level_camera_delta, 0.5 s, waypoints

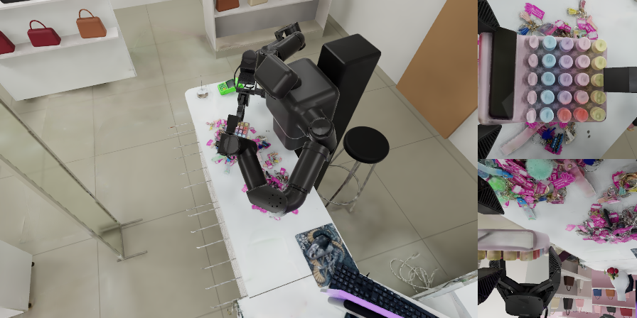R -2 1069 942, -21 36 -91, -5 -93 -35, 66. L -26 1117 827, 10 84 53, 97 2 -22, 102. Camera 1226, 0 83 56, 100 0 0

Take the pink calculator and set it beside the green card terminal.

R499504491500500500460 L500500500500500500460
